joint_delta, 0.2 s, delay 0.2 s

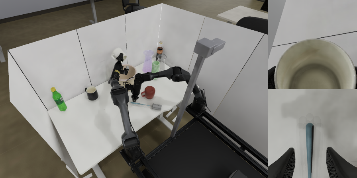R joints 48 128 -105 -2 64 4, 318 56 82, 7 10 -99, 72 -70 -2, 39. L joints -18 129 -97 38 -53 72, 566 15 308, 65 -71 26, 36 -2 -93, 87. Camera -351 527 1049, 57 -39 -72, -57 -82 0

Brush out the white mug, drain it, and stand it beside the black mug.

R499507498494523497501 L502476528483515459459
